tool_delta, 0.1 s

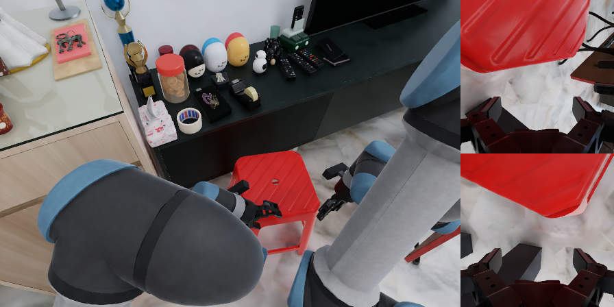R 333 803 333, -24 95 -19, 81 31 50, 84. L 129 799 304, 71 70 2, 69 -70 16, 84. Camera 859, 0 81 59, 100 0 0

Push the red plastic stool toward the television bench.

R499499496500500500501 L497503497500500500501
